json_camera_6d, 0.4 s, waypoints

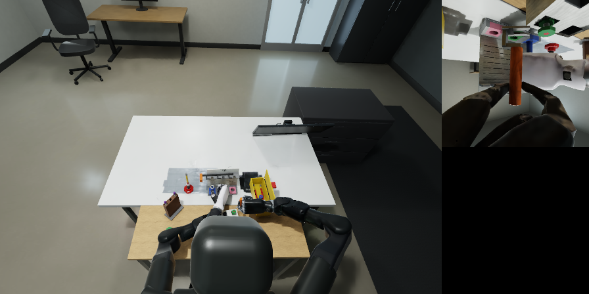R 103 278 1080, -54 -29 79, -81 43 -39, 15, tips 5 102 174, 6 137 191, -8 97 125, -27 96 127, -46 98 126. L -32 245 1207, -51 -13 85, 80 -43 41, 31, tips 37 96 157, 40 151 167, 38 104 106, 57 107 99, 74 111 95. Camera 1144, 3 -66 -75
{"right": {"position": [0.103, 0.278, 1.080], "rotation": [0.226, 0.856, 0.465, -0.814, 0.428, -0.393], "gripper": 0.015, "thumb": [0.005, 0.102, 0.174], "index": [0.006, 0.137, 0.191], "middle": [-0.008, 0.097, 0.125], "ring": [-0.027, 0.096, 0.127], "little": [-0.046, 0.098, 0.126]}, "left": {"position": [-0.032, 0.245, 1.207], "rotation": [-0.314, -0.891, -0.327, 0.801, -0.434, 0.412], "gripper": 0.031, "thumb": [0.037, 0.096, 0.157], "index": [0.040, 0.151, 0.167], "middle": [0.038, 0.104, 0.106], "ring": [0.057, 0.107, 0.099], "little": [0.074, 0.111, 0.095]}}

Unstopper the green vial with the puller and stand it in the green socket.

{"right": {"position": [0.103, 0.278, 1.080], "rotation": [0.225, 0.855, 0.466, -0.815, 0.428, -0.391], "gripper": 0.000, "thumb": [0.005, 0.101, 0.175], "index": [0.007, 0.137, 0.191], "middle": [-0.008, 0.097, 0.125], "ring": [-0.027, 0.096, 0.127], "little": [-0.046, 0.098, 0.126]}, "left": {"position": [-0.096, 0.239, 1.104], "rotation": [-0.082, -0.963, -0.256, 0.978, -0.127, 0.164], "gripper": 0.040, "thumb": [0.037, 0.096, 0.157], "index": [0.040, 0.152, 0.167], "middle": [0.038, 0.104, 0.105], "ring": [0.057, 0.107, 0.099], "little": [0.074, 0.111, 0.095]}}
